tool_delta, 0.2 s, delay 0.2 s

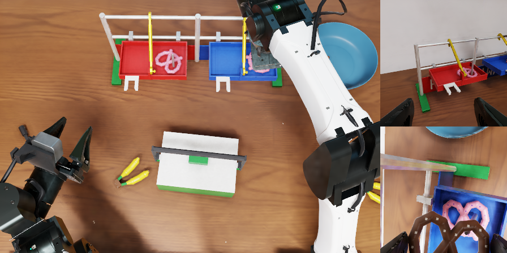R 169 708 440, 23 89 39, 9 38 -92, 66. L -221 662 230, 37 3 93, 93 0 -37, 51. Camera 901, -1 94 33, 100 1 0

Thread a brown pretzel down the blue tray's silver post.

R501497501501501501497 L500500500500500500501
